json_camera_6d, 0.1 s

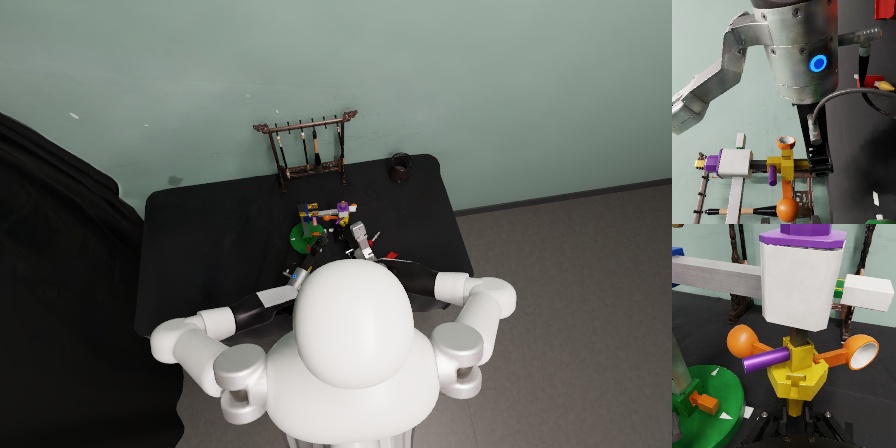R 27 3 1312, -45 -67 59, 88 -43 18, 14. L -43 53 1240, 47 -80 38, 4 45 89, 40. Camera 1267, -2 -43 -90
{"right": {"position": [0.027, 0.003, 1.312], "rotation": [-0.131, -0.599, -0.790, 0.883, -0.433, 0.182], "gripper": 0.014}, "left": {"position": [-0.043, 0.053, 1.240], "rotation": [0.882, 0.401, -0.245, 0.041, 0.454, 0.890], "gripper": 0.040}}

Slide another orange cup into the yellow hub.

{"right": {"position": [0.024, 0.005, 1.312], "rotation": [-0.102, -0.608, -0.788, 0.924, -0.351, 0.151], "gripper": 0.000}, "left": {"position": [-0.043, 0.053, 1.240], "rotation": [0.882, 0.402, -0.244, 0.040, 0.453, 0.891], "gripper": 0.040}}
